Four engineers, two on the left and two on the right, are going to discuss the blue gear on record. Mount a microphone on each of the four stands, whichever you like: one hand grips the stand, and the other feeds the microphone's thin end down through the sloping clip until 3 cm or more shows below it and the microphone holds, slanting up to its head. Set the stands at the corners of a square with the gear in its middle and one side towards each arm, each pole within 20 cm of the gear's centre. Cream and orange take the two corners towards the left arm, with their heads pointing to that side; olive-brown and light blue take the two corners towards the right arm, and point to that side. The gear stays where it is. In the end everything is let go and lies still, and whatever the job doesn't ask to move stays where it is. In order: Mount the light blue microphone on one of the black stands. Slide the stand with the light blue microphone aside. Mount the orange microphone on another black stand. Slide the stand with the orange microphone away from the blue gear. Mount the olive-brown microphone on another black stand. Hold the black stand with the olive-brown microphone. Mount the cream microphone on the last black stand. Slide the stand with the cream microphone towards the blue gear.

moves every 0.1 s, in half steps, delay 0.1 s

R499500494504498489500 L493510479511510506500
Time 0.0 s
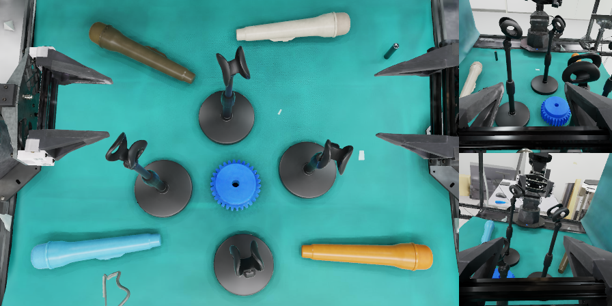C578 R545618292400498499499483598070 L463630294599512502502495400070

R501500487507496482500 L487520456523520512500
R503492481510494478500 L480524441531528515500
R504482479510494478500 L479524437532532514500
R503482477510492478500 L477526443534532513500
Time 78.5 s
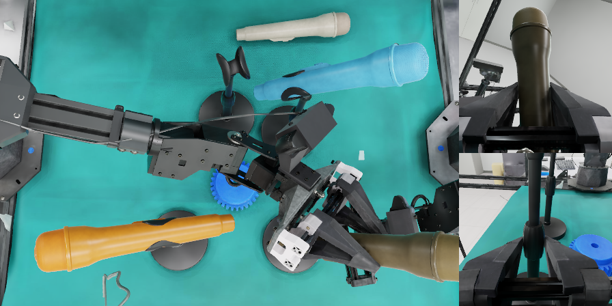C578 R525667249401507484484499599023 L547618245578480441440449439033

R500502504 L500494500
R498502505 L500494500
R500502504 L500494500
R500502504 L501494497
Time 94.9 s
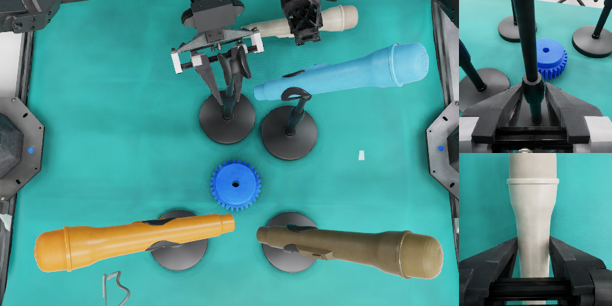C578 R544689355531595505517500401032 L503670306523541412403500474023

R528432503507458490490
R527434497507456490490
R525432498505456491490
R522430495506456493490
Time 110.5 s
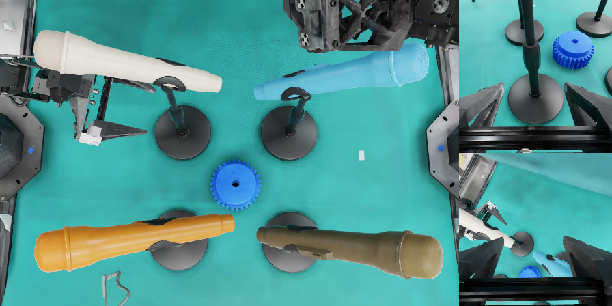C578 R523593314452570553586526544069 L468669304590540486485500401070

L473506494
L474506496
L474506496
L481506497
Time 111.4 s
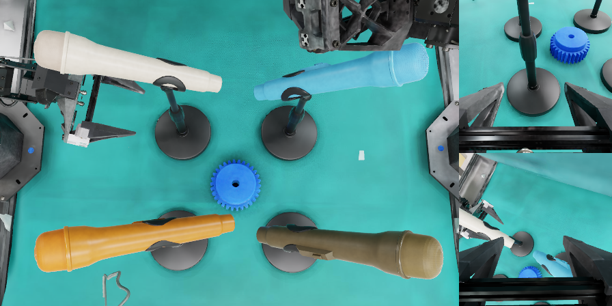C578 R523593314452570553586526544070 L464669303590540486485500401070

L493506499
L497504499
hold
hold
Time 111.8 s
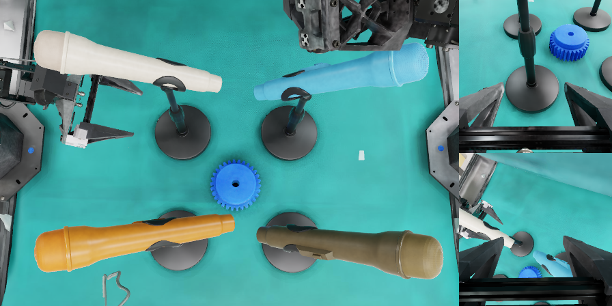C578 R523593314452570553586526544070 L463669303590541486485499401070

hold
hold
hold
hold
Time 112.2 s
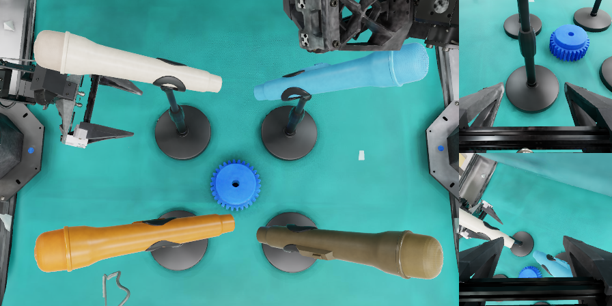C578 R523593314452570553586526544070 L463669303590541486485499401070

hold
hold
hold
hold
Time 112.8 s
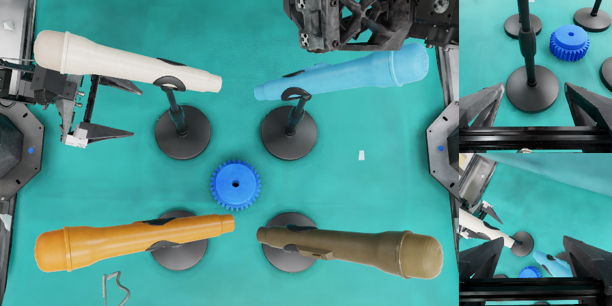C578 R523593314452570553586526544070 L463669303590541486485499401070

done
